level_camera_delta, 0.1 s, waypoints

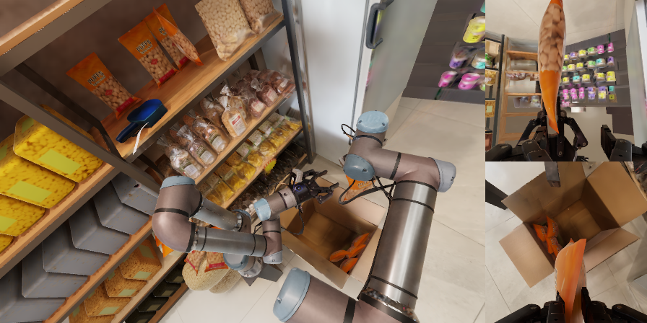R 221 807 398, 4 100 -2, -24 3 97, 21. L 97 766 385, 91 18 38, -39 0 92, 64. Camera 1805, -28 78 56, 94 34 0

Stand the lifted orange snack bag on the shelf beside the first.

R502455503500501500499 L515537474500510500500
